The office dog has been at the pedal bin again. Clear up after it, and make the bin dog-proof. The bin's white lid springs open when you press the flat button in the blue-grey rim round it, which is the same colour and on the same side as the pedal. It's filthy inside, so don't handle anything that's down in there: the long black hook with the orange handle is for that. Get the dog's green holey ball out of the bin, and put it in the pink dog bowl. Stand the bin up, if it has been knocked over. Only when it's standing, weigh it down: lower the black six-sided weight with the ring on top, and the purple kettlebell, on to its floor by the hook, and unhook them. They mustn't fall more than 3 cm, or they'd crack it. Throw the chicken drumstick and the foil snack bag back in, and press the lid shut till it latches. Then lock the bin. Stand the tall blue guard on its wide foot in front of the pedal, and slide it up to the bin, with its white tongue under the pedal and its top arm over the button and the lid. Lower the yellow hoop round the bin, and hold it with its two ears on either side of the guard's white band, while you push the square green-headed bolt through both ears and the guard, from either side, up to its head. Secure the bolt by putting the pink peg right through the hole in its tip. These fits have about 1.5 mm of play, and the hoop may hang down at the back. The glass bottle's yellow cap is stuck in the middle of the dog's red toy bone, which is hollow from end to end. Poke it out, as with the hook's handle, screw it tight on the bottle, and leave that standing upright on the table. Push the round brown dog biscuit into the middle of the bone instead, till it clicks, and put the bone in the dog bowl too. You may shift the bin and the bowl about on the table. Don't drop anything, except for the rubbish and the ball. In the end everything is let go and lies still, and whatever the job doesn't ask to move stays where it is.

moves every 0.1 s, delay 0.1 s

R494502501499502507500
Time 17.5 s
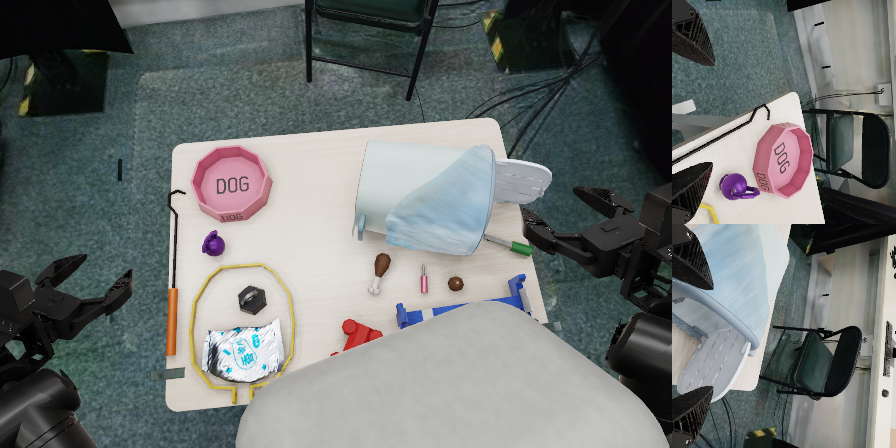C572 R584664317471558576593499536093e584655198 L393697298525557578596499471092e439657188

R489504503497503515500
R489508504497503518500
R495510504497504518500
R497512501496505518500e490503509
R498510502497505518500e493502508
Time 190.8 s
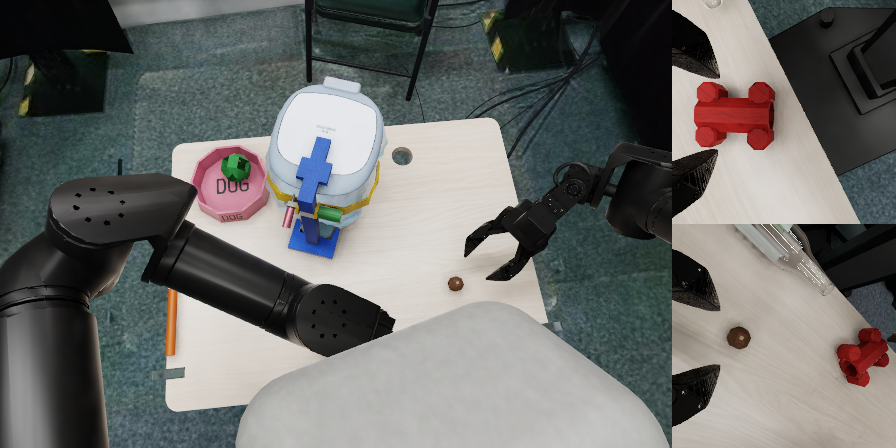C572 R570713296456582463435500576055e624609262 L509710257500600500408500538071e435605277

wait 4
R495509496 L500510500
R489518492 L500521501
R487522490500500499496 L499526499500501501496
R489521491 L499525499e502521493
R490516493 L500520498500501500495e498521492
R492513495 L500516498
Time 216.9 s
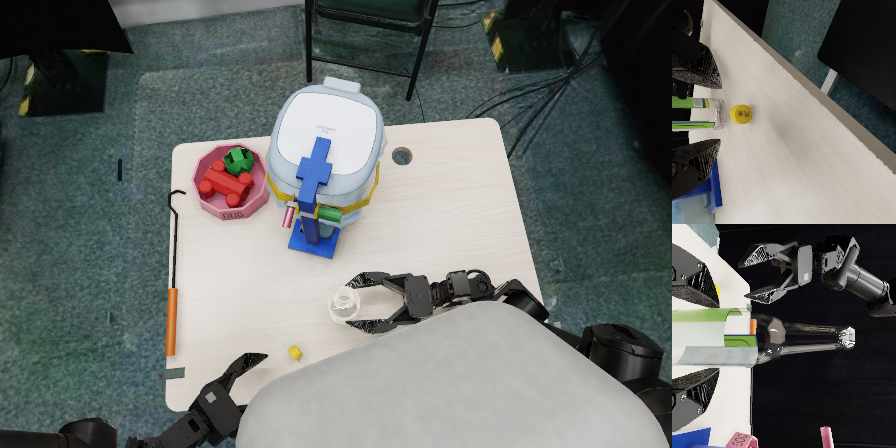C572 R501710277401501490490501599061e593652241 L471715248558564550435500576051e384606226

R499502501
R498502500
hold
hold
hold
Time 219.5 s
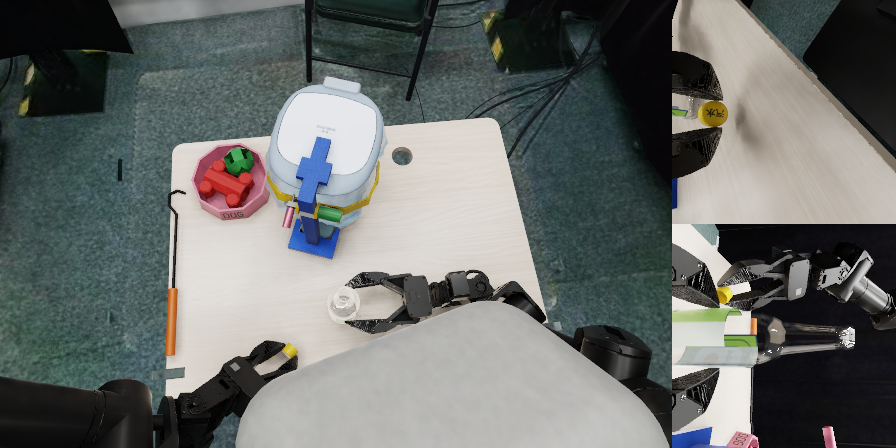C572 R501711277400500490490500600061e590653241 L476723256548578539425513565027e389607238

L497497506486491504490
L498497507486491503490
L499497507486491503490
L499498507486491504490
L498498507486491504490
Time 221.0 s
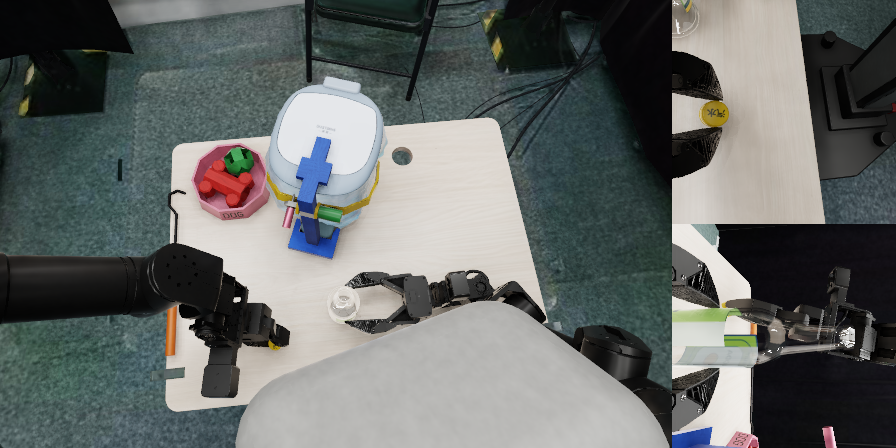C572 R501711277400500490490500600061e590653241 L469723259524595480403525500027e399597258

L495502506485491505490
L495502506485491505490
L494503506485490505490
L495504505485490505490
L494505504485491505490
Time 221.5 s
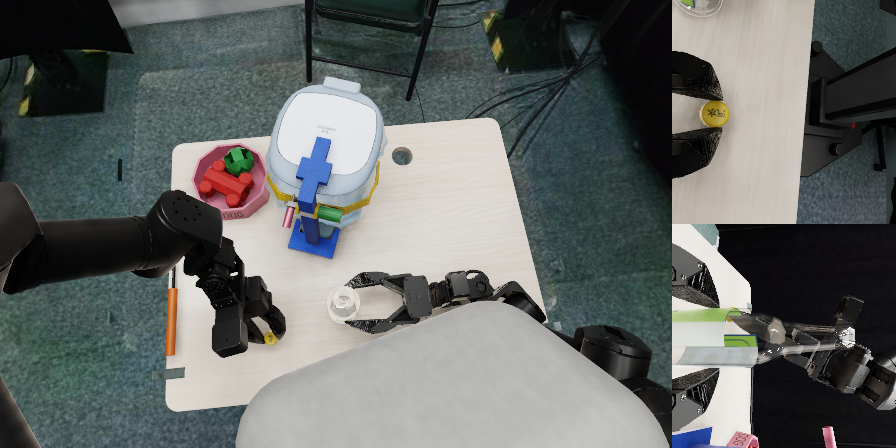C572 R501711277400500490490500600061e590653241 L466722261524587456404513474027e409600266

L495505502491495503490
L495507502494496503490
L498505500492495503490
L497507501491495503490
L497507500493496502490
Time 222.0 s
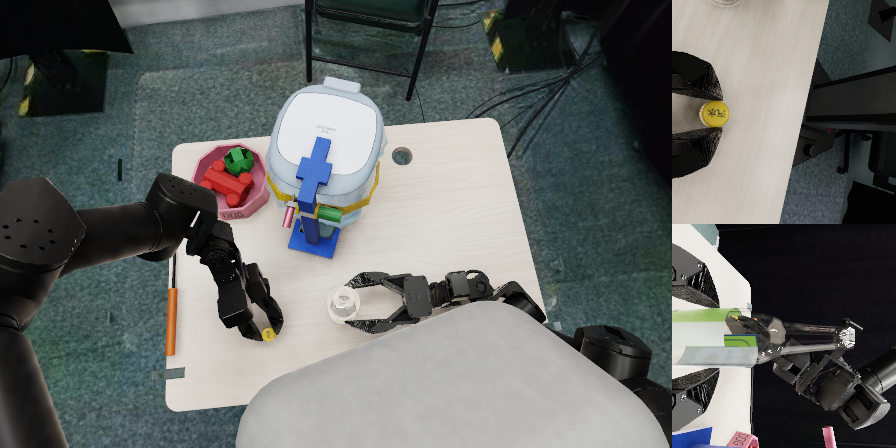C572 R501711277400500490490500600061e590653241 L465723263525580445407504464027e415606268

L497506499497498502490
L499503499
hold
hold
hold
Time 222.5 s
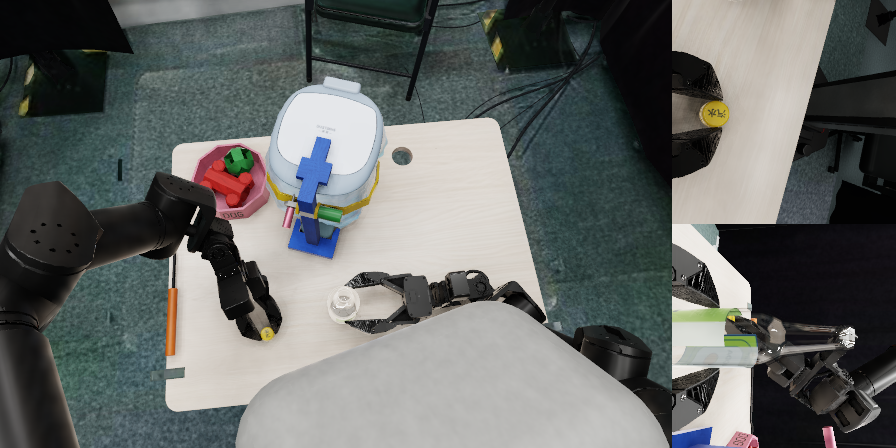C572 R501711277400500490490500600061e590653241 L464725263525577442408500460027e418610269

hold
L500503499
L500506499
L500505499499500500518
L501502500500500500518
L501500500500500500516
L501500500500500499507
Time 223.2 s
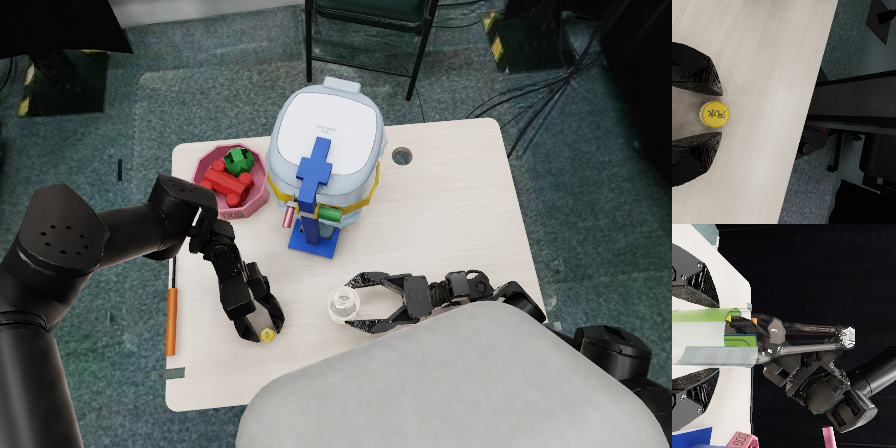C572 R501711277400500490490500600061e590653241 L464727263525577441408499461039e419612269

hold
hold
hold
hold
L500498501508500503500
L499496501515500506500
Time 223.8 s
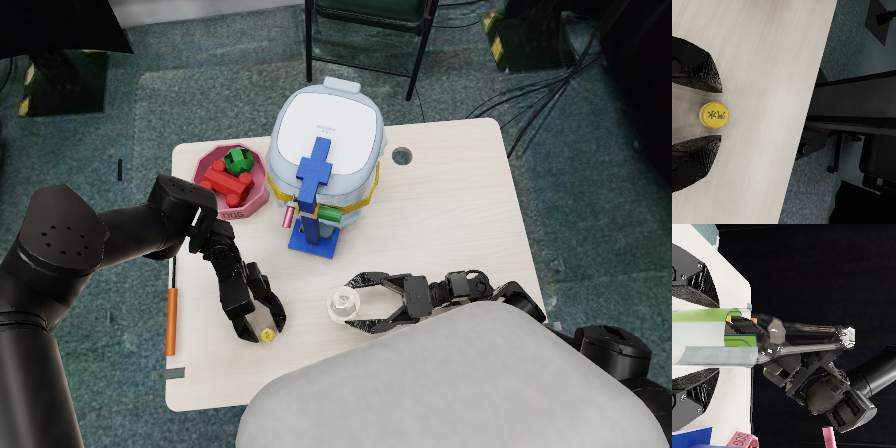C572 R501711277400500490490500600061e590653241 L464728263524578443408500460043e418610268

L501488499517500506500
L501489498517500506500
L502491497517501506500
L502492497517501506500
L502493496517500506500
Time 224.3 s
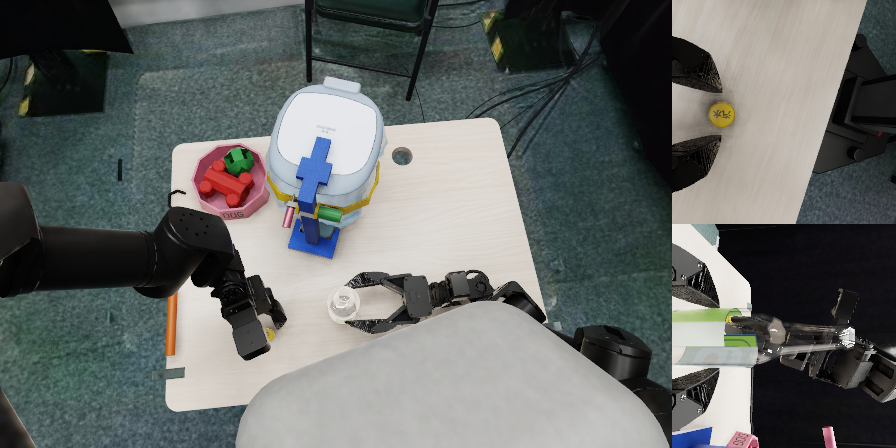C572 R501711277400500490490500600061e590653241 L463726265512595471408499460043e407596265

L501493496516500506500
L501494495516500506500
L501494495517500506500
L501497491509501504500
L502500488
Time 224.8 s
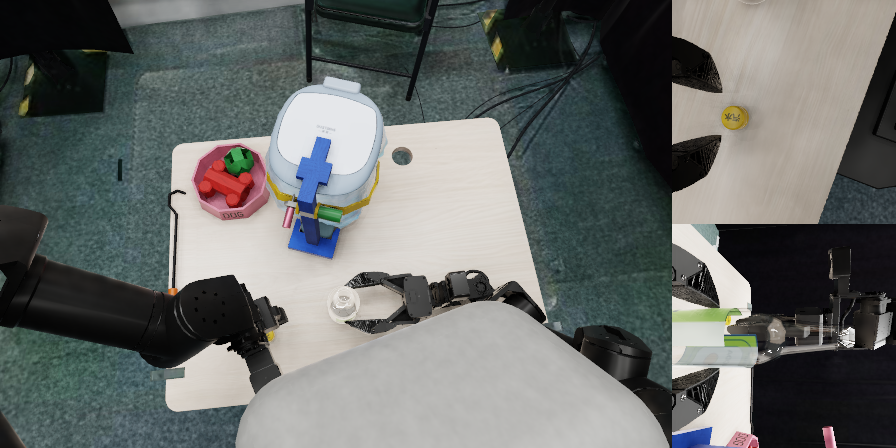C572 R501711277400500490490500600061e590653241 L463723266500600501408501460043e405594264

hold
hold
hold
L499504500
L498509500
L499511499
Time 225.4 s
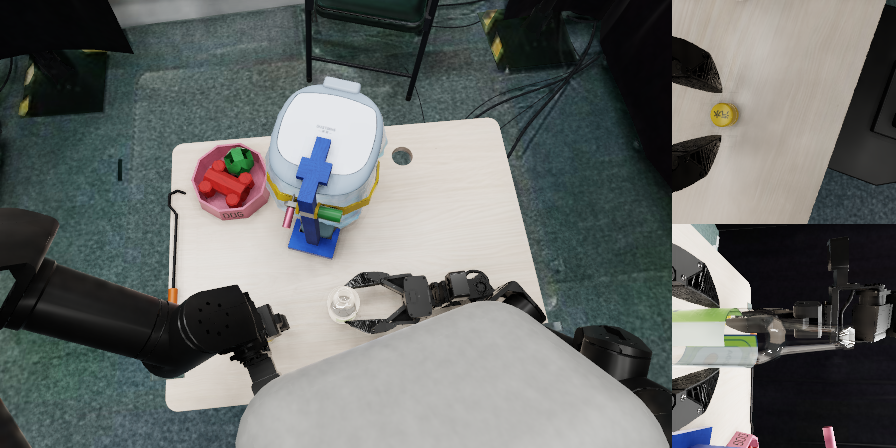C572 R501711277400500490490500600061e590653241 L463724264500600501408500461043e406596264

L499512499
L500507499499500500460
L500502500499500500460
L501500500500500499466
L500500500500500500475
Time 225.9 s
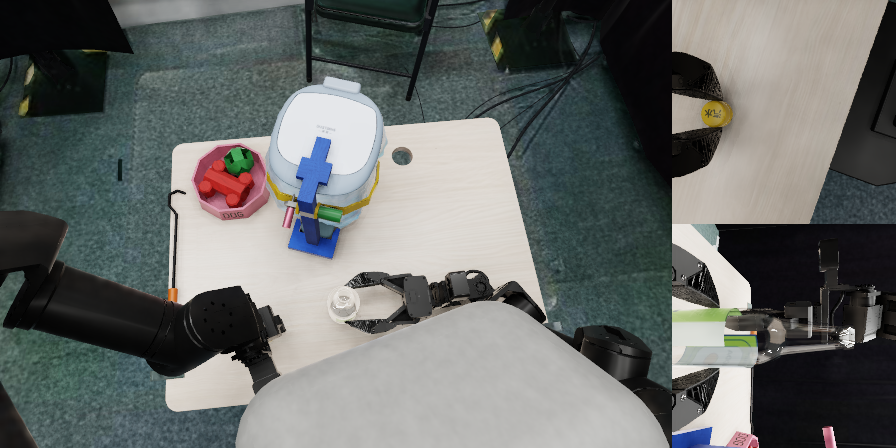C572 R501711277400500490490500600061e590653241 L463728264500600500408500461026e407598265

L499500500500500500475
L499500500500500500475
L500476500500497500490
L501452500500495500490
L507439504501494499490
L511438506501494499490
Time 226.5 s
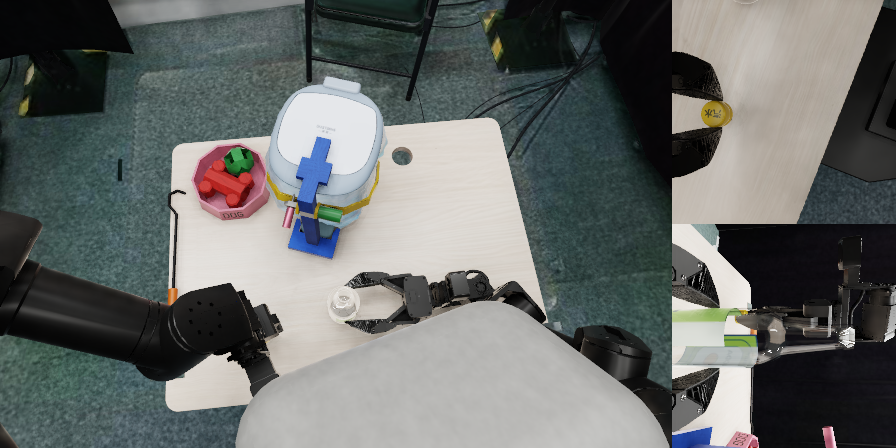C572 R501711277400500490490500600061e590653241 L463716263499600499410498457026e403592262

L514439507501494499490
L516439508502494498490
L517439508502494498490
L517439508501494499490
L522445510502495499490
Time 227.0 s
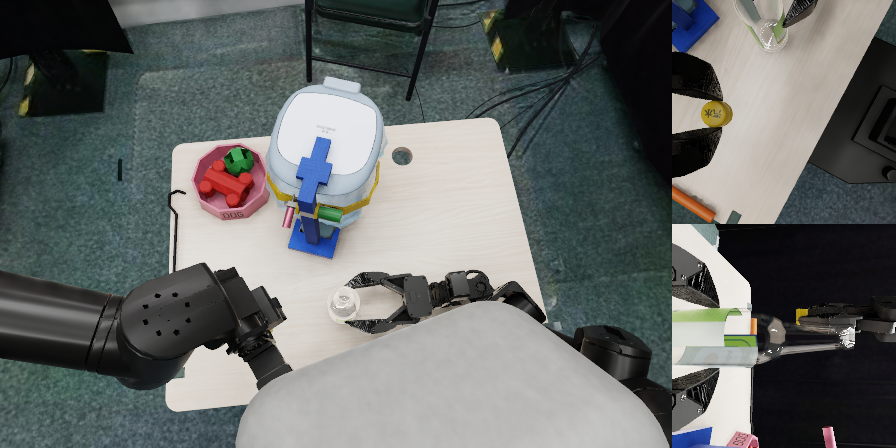C572 R501711277400500490490500600061e590653241 L468687265499600498416498447026e398580257

L527451512503495498490
L533469512502496499490
L538483513502497499490
L527493507
L527497507500499499490
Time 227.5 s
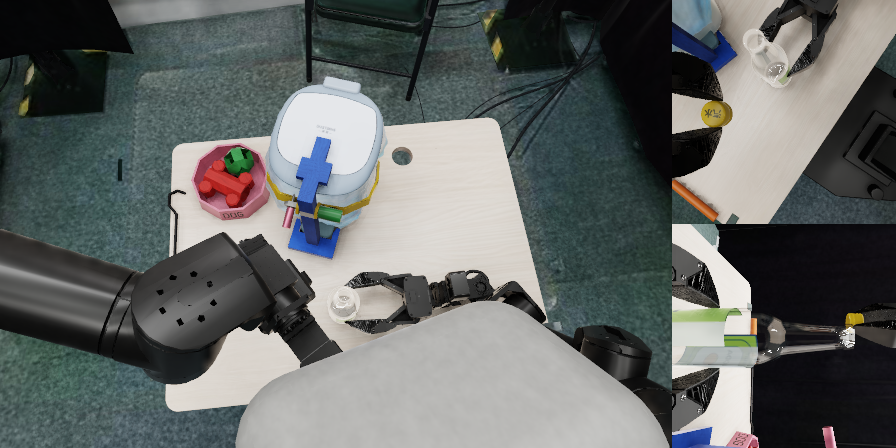C572 R501711277400500490490500600061e590653241 L482671270499600500420500440026e405577264

L529500508
L525500506500499500490
L521499505
L520500505500498500490
L520500505
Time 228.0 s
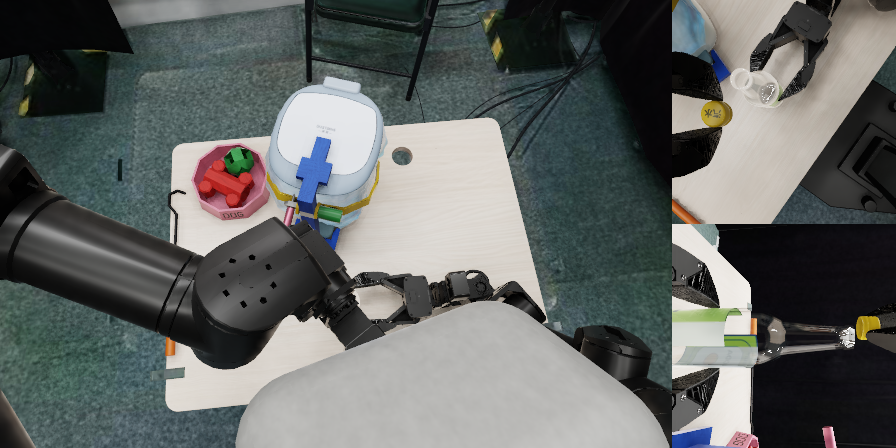C572 R501711277400500490490500600061e590653241 L492670273499600500422499438026e416579272

L517500503
L511500502
L508501502500499500490
L507503502
L507503501
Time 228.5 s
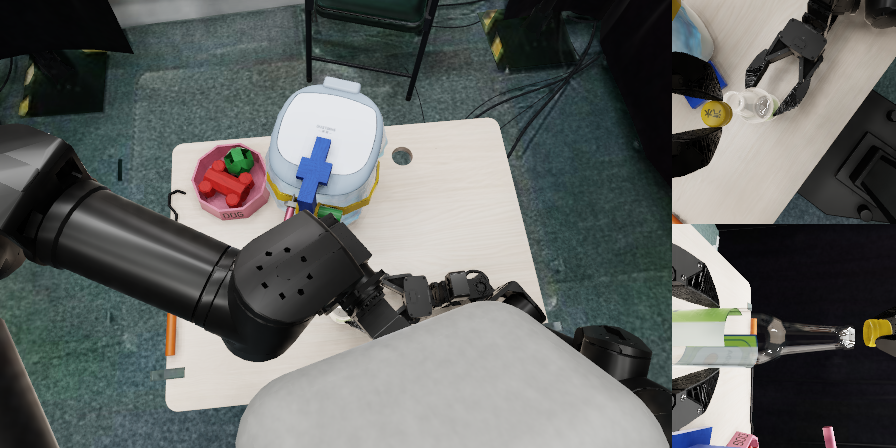C572 R501711277400500490490500600061e590653241 L499670276499600501423500436026e423582276

L506503501
L506503502
L506503502500499499490
L505502502
L503501501e504496501
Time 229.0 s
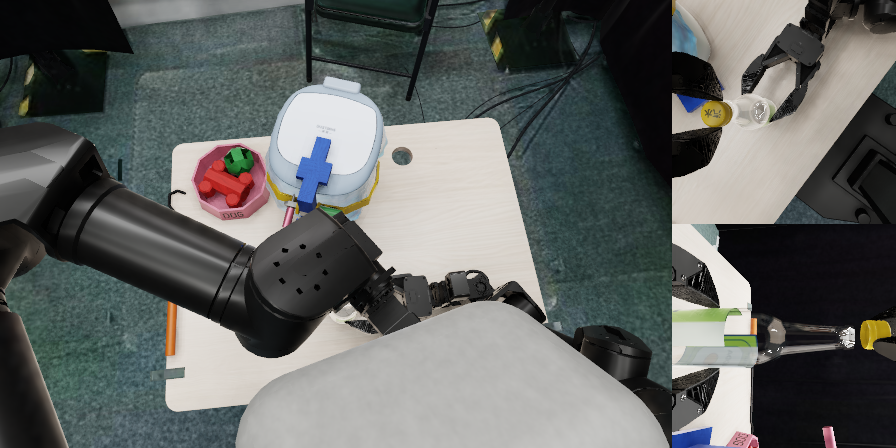C572 R501711277400500490490500600061e590653241 L502672276500600500423500436026e426583277

Le504495501
hold
hold
hold
L499502501
L498506502
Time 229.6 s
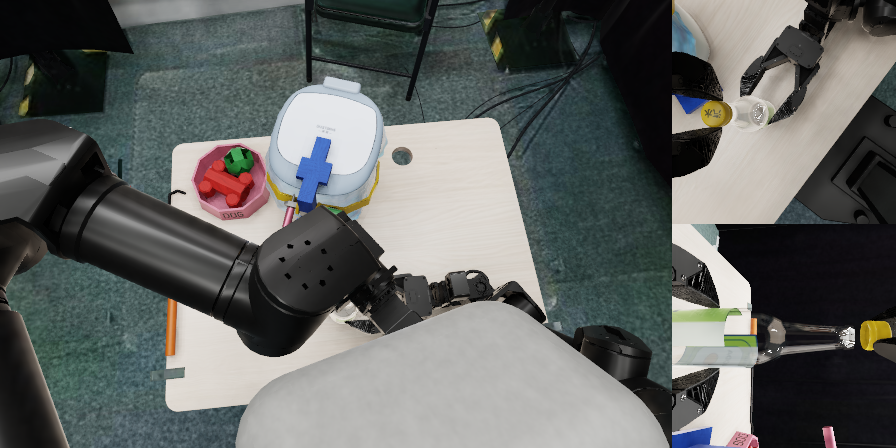C572 R501711277400500490490500600061e590653241 L503672277500600500424500435026e426582277

L498508502
L499509501
L499509499
L500507499
L500504499
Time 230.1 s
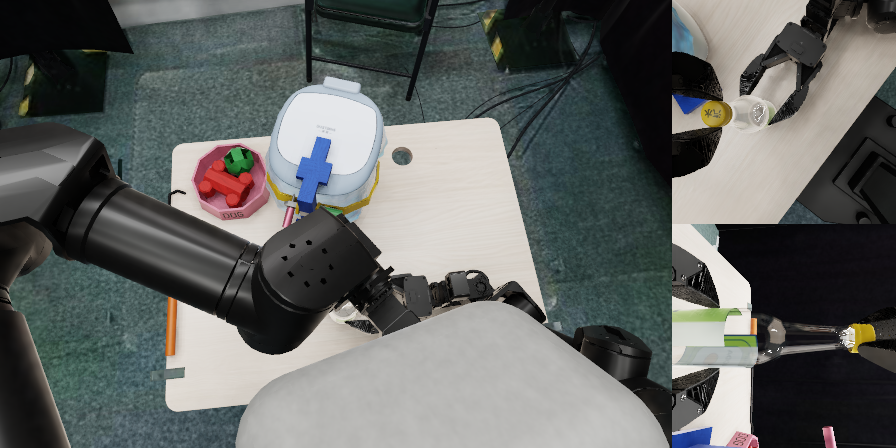C572 R501711277400500490490500600061e590653241 L502676277500600500424500435026e426583277

L500502500
L500502500500516500490
L499503500500532500490
L495502501500537501490
L494503501500537502490
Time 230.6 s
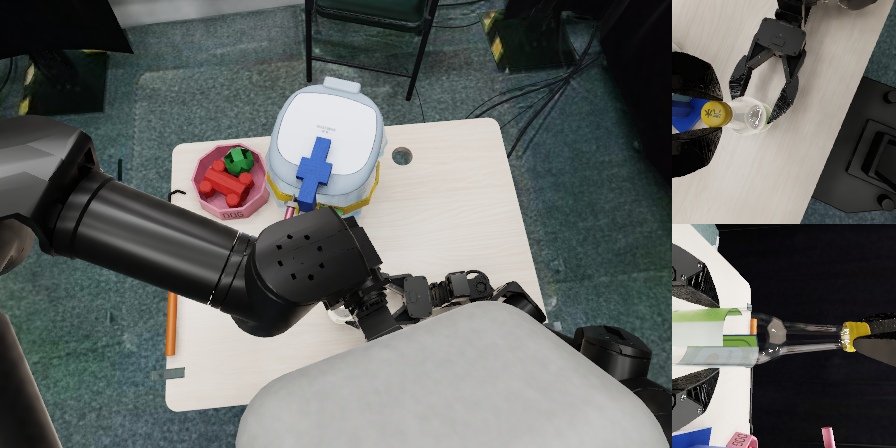C572 R501711277401500490490500599061e590653241 L503677277501600500408501461026e425579277

L495503502500537502490
L495503501500537501490
L496503501500537501490
L496503501500537501490
L497503502500537501490
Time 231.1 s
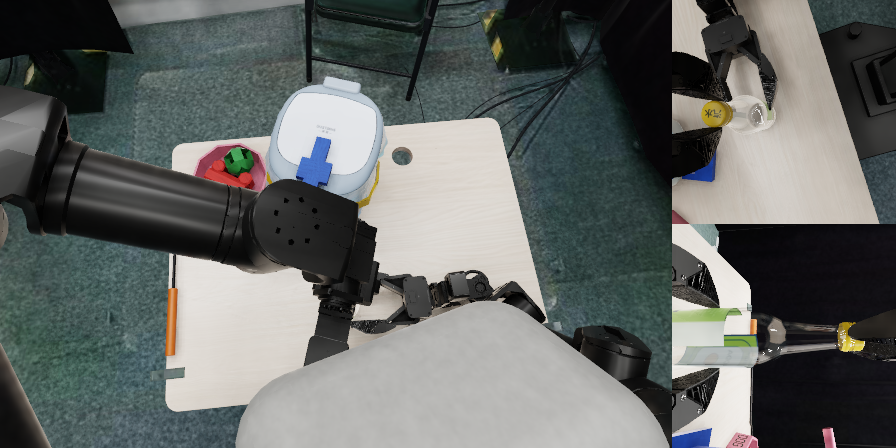C572 R501711277401500490490500599061e590653241 L503678277501600500404501529026e427572276

L497502502500537501490
L497502502500538501490
L498501501500538501490
L498501502501537501490e515508505
L498501502501538501490e512514505
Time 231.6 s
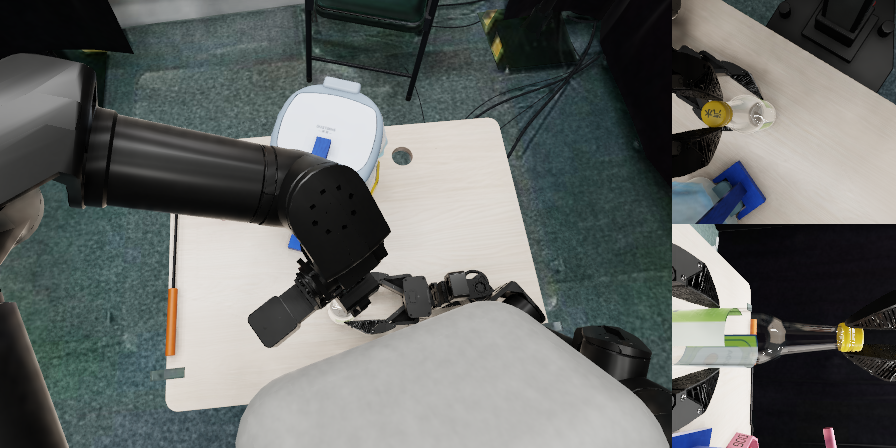C572 R501711277401500490490501599061e590653241 L502678277501600500445501584026e435570279

L500501501500538500490
L500501501500538500490
L500501501501537500490
L501501500501537500490
L500500500500538500490e498483497
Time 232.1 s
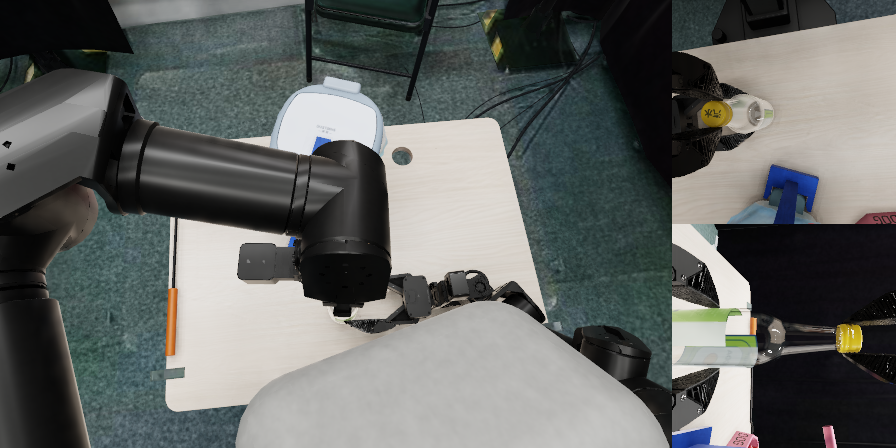C572 R501711277400500490490501600061e590653241 L502678277500600499511501599026e439576280

L499500500500540500490e497462494
L494499500501543501490e497455491
L493500500502542501490
L493503501501539501490
L494505501501538502490
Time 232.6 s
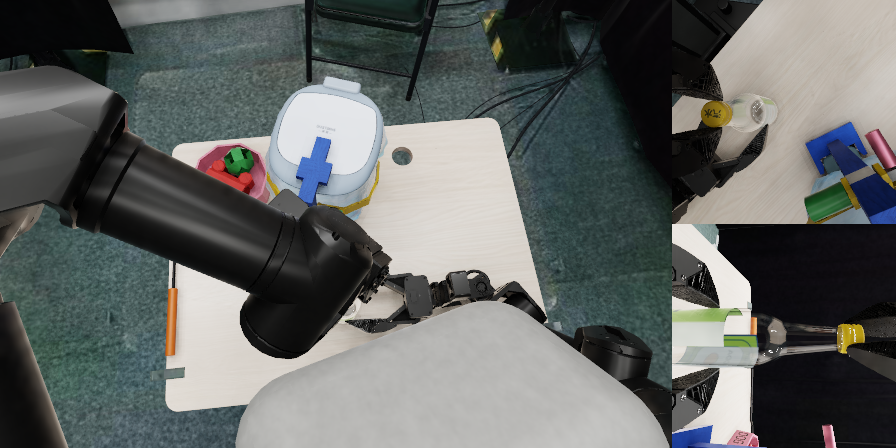C572 R501711277400500490490500600061e590653241 L503678277502600499573499568027e438564278

L500500500500500500490
L500500500500500500490
L503499499500509499490
L500500501500505500490
hold
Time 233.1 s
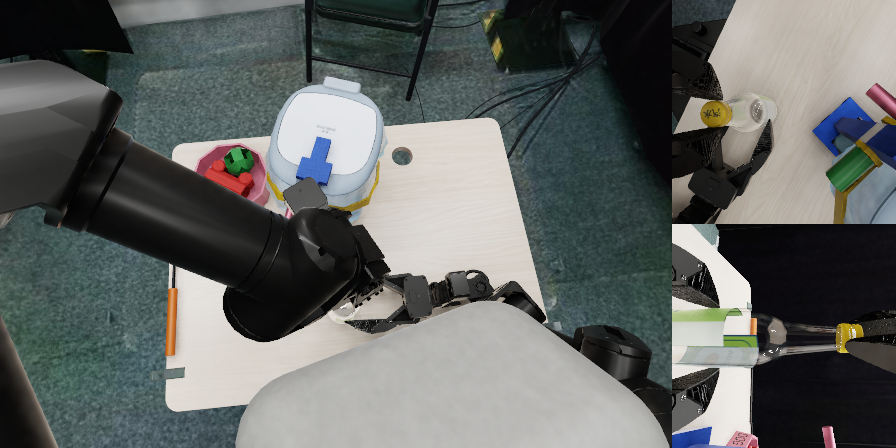C572 R501711277400500490490500600061e590653241 L503678277501600499586499552027e438560276

hold
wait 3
L500500501501500501490
L500500501501500501522
L500500500501500501522e499504501
L500500500500500500520e497504501
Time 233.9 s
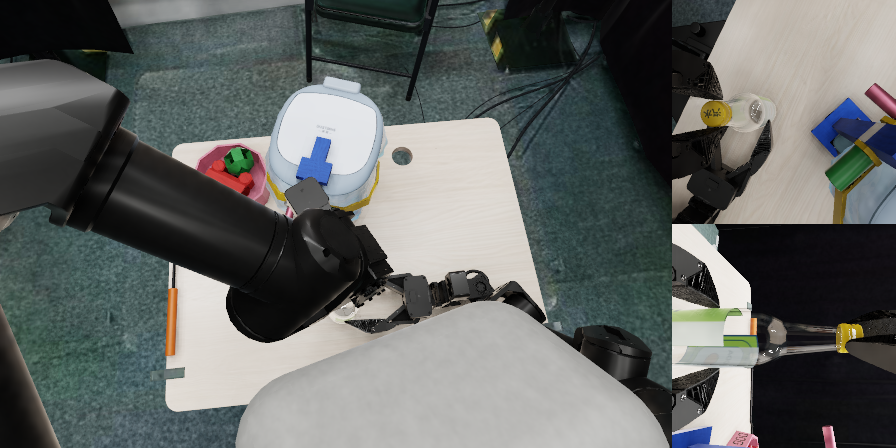C572 R501711277400500490490500600061e590653241 L503678277500600500586500552028e439559277

L501500496499501499509
L500500498
hold
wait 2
L499500499499492500500
L499500499500484500500
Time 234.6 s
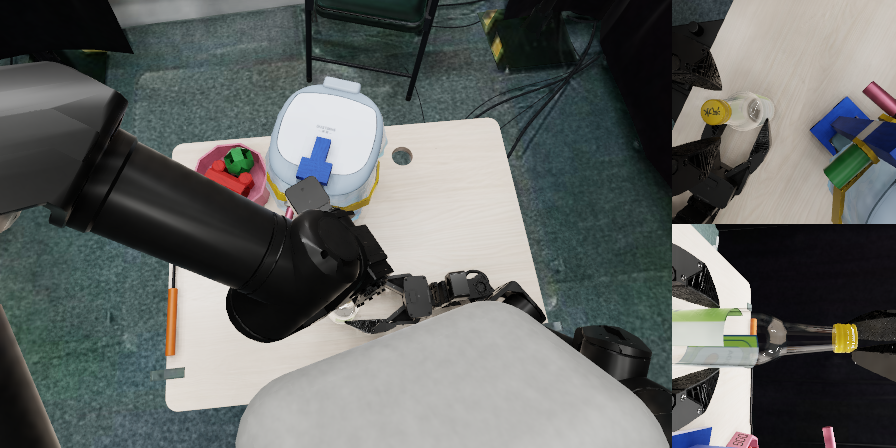C572 R501711277401500490490500599061e590653241 L503678278500600500586500551048e438560277

L502500498500481500500
L503499496499482499500
L504499497499482499500e497525506
L503500499500482499500e497528506
L505500497499482499500
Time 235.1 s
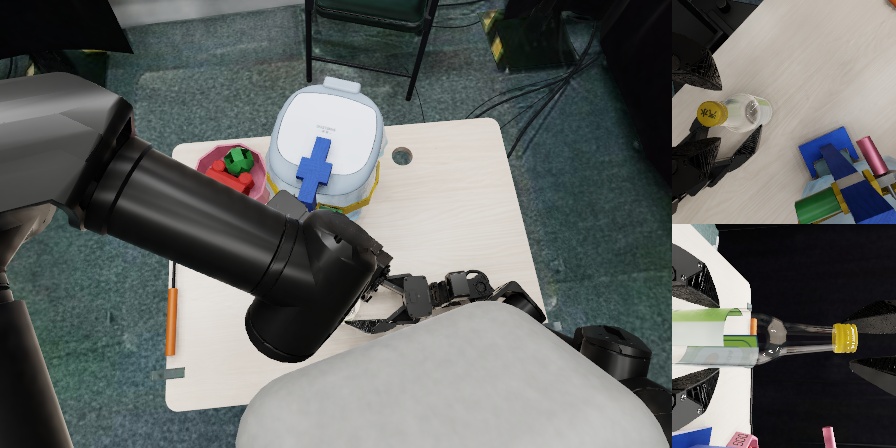C572 R501711277401500490490500599061e590653241 L502678278499600501565500576048e438567279

L504500497499481499500
L505499498500481499500
L505500497499481498500
L506500498499482498500e505514502
L504500498499481499500e506504501
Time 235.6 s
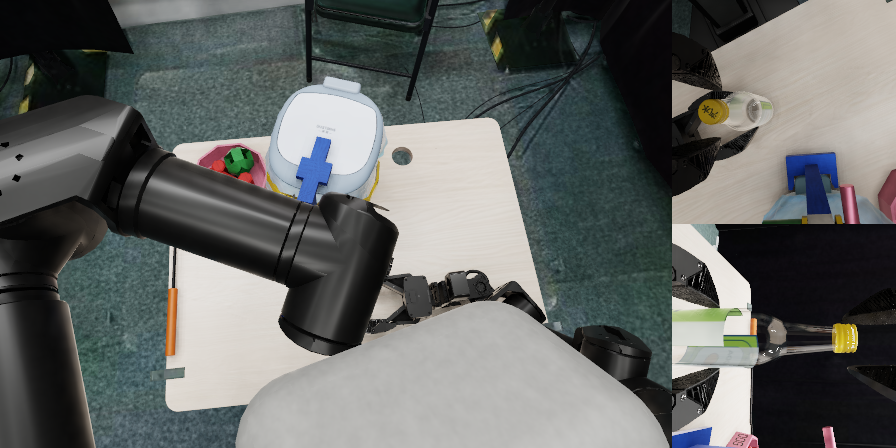C572 R501711277401500490490500599061e590653241 L502678278499600501536499593048e438583281

L502498504501481500500
L502499501500481500500
L502500500499481499500e503481500
L501501502500481500500e502473499
L496500505501481502500
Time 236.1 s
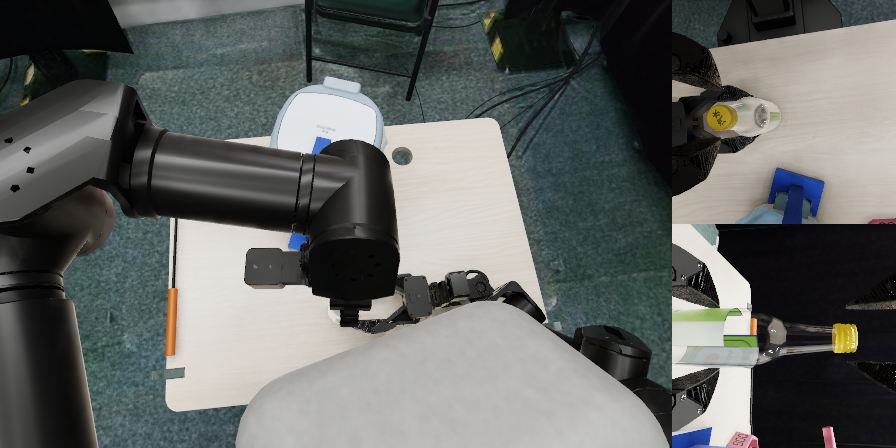C572 R501711277401500490490500599061e590653241 L504678276501600499500501600048e440581281

L497501502500481501500
L498501502501481500500
L497501502501481501500
L497501501500481501500
L498501501500481500500
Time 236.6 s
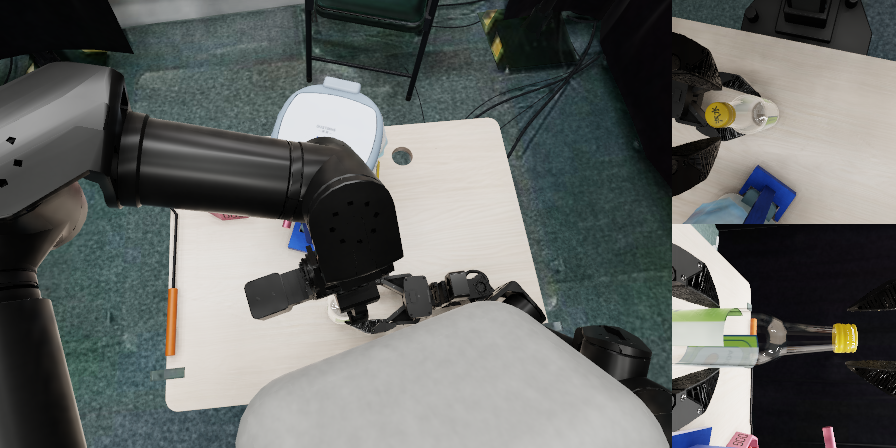C572 R501711277401500490490500599061e590653241 L504678277500600500466500594048e438575280

L498501501500481500500
L498500500500482500500
L498500500500489500500e492505499
L498500499499497500500e495506500
L501501497
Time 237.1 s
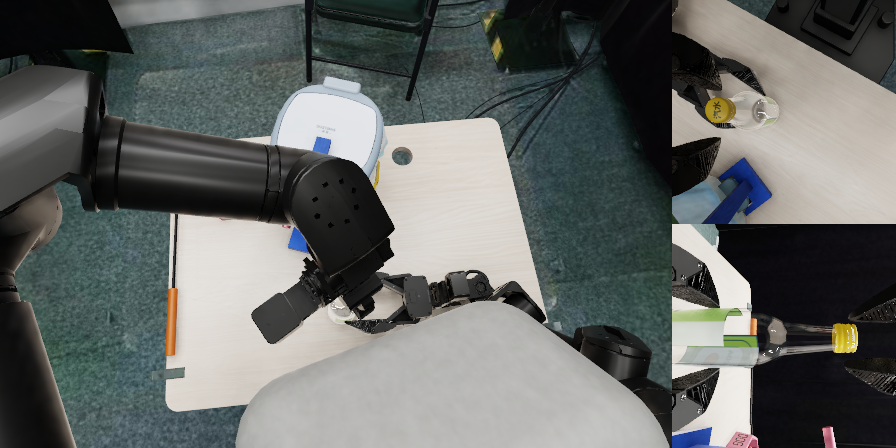C572 R501711277401500490490500599061e590653241 L503678278500600501442499582048e434574279

L501500499
hold
hold
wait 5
L500500499500500500460
L500500499500500500460
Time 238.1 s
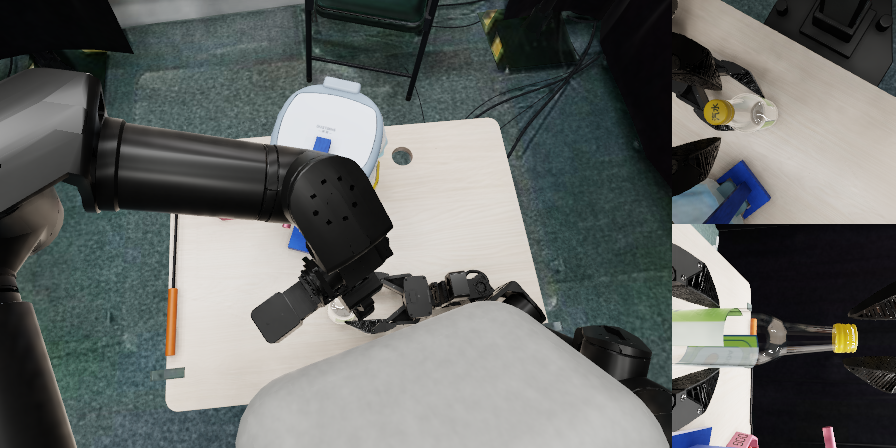C572 R501711277401500490490500599061e590653241 L503678278500600500442500582044e434575279

L500500500500500500461
L500500501501500500475
L500500501501500500475
L500500500500500500475
hold
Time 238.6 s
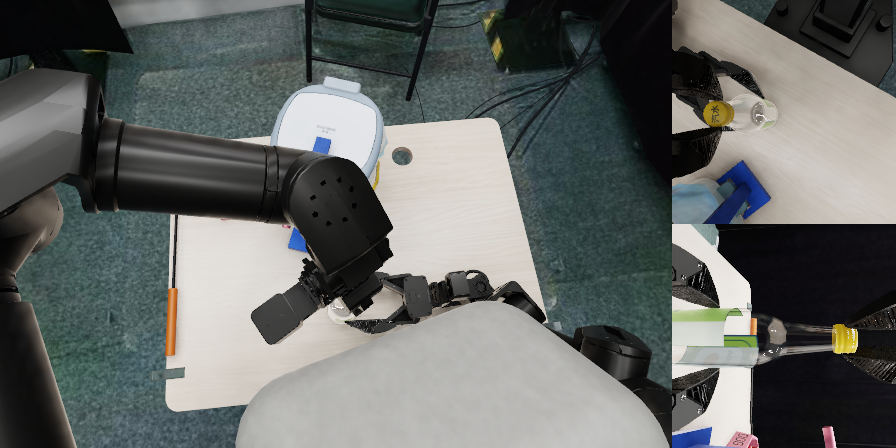C572 R501711277400500490490500600061e590653241 L503678277500600500442500582026e434576279

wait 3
L500500500500518500490
L500500500500536500490
L501500501501542501490
L502500501501543500490
L503500500501525500490
L503500499501507500490e503502501
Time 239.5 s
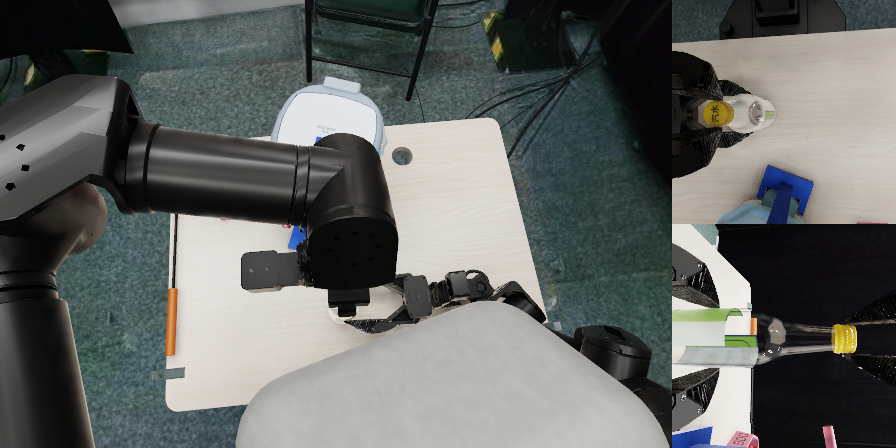C572 R501711277400500490490500600061e590653241 L502678277500600500498500600027e439580281

Le502495500
hold
hold
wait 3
L501500500500516500490
L501500500500532500490
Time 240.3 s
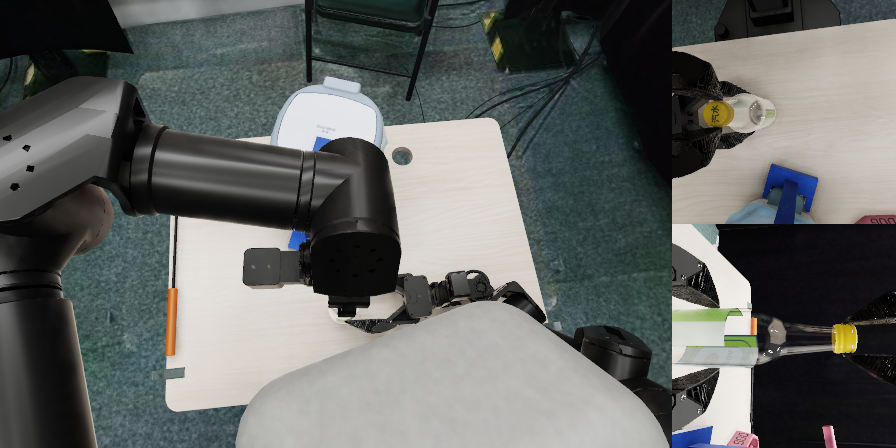C572 R501711277400500490490500600061e590653241 L503678277500600500505500600027e440582281

L500500500500500500490
L500500500500500500490
L501500502
hold
hold
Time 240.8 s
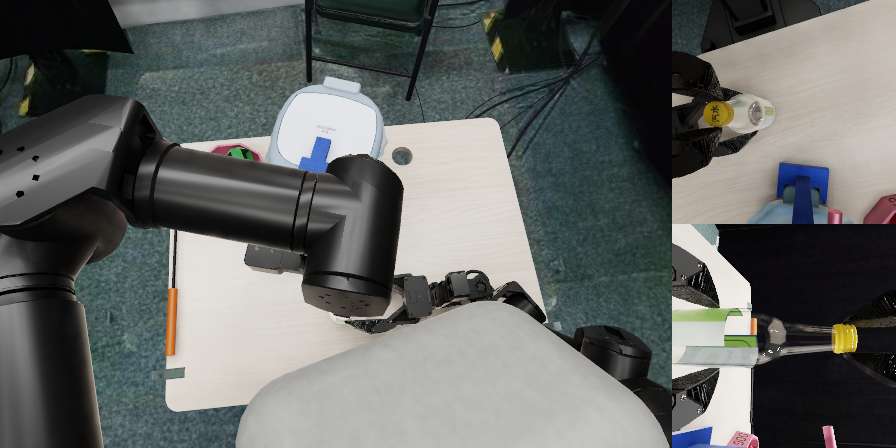C572 R501711277400500490490500600061e590653241 L503678277499600499519501598027e440587281

Le500488500
L500500501500518500490
L499500501500536500490e496454496
L498500500501547500490e495443492
L492501499501551502490e497444489
